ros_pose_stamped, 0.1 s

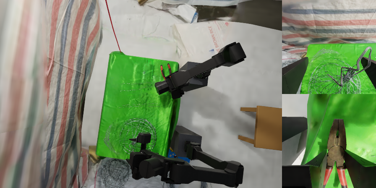R 172 -126 38, -2 0 -100, 93 37 -2, 23. L 355 219 279, 76 -3 -65, -3 -100 2, 86. Camera 331 11 1024, 1 -6 -100, -99 -13 0
right_pose: {position: {x: 0.1720, y: -0.1260, z: 0.0380}, orientation: {x: -0.561, y: -0.828, z: 0.007, w: 0.007}}
right_gripper: {position: 0.0230}
left_pose: {position: {x: 0.3548, y: 0.2187, z: 0.2791}, orientation: {x: 0.908, y: -0.008, z: 0.419, w: 0.013}}
left_gripper: {position: 0.0860}

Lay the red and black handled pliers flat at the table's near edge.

right_pose: {position: {x: 0.1703, y: -0.1268, z: 0.0369}, orientation: {x: -0.559, y: -0.829, z: 0.008, w: 0.007}}
right_gripper: {position: 0.0000}
left_pose: {position: {x: 0.3548, y: 0.2187, z: 0.2792}, orientation: {x: 0.908, y: -0.008, z: 0.419, w: 0.013}}
